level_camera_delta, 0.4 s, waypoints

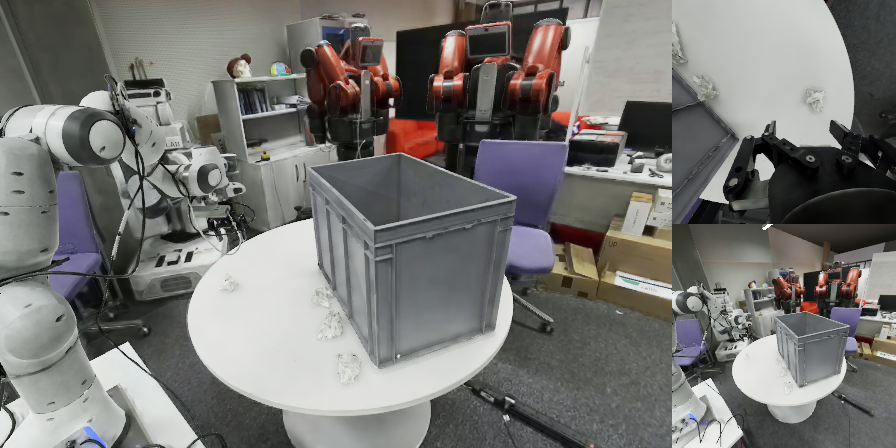R -411 529 1072, 6 100 5, -97 5 23, 87. Camera 742, -3 41 91, 100 7 0

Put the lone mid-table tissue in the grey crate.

R451589525495490505501
